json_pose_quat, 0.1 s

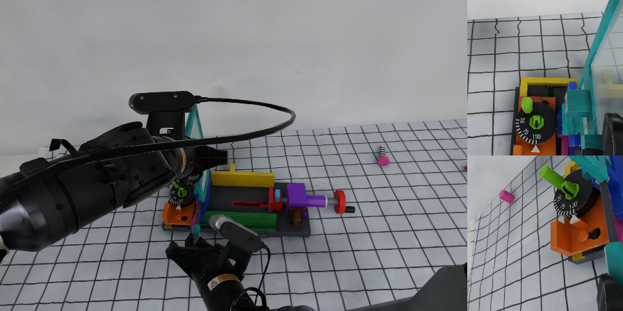R 273 124 87, 79 41 -46, -5 -70 -71, 13. L 360 121 227, 71 -8 -70, -7 -100 4, 7. Camera 24 39 577, 69 2 -72, -1 -100 -4
{"right": {"position": [0.273, 0.124, 0.087], "rotation": [0.335, -0.834, 0.191, -0.395], "gripper": 0.013}, "left": {"position": [0.360, 0.121, 0.227], "rotation": [0.033, 0.922, -0.024, 0.386], "gripper": 0.007}}

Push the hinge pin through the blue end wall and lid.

{"right": {"position": [0.278, 0.124, 0.087], "rotation": [0.335, -0.835, 0.191, -0.392], "gripper": 0.000}, "left": {"position": [0.359, 0.121, 0.229], "rotation": [0.032, 0.922, -0.024, 0.384], "gripper": 0.000}}
